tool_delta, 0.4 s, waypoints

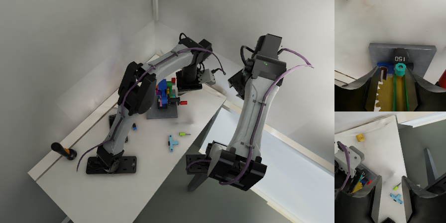R 252 592 405, 19 86 47, 59 29 -76, 32. L 66 745 505, 7 100 2, 7 2 -100, 42. Camera 837, 1 88 47, 100 -1 0

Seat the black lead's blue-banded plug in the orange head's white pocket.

R500500500500500500501 L528521442503517500499
